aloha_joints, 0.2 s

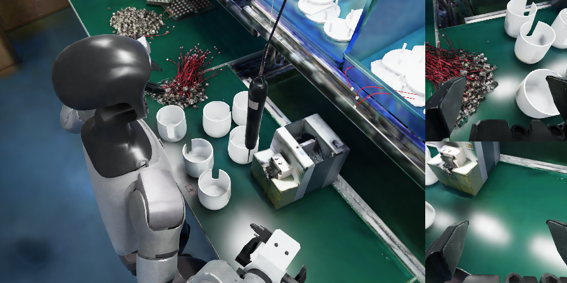R joints 14 -37 -66 -47 10 77 85, 169 -275 153, 75 33 -58, 37 -93 -5, 81. L joints 17 39 70 -47 -15 74 -80, 168 280 143, 77 -28 -56, -33 -94 2, 81. Camera -65 -434 815, 30 54 -79, 87 -48 0
[0.289, 0.673, 1.230, -0.827, -0.253, 1.299, -1.392, 1.00, 0.250, -0.649, -1.153, -0.826, 0.180, 1.346, 1.488, 1.00]

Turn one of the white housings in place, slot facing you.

[0.294, 0.698, 1.200, -0.811, -0.253, 1.277, -1.397, 0.51, 0.250, -0.649, -1.153, -0.826, 0.180, 1.346, 1.488, 1.00]
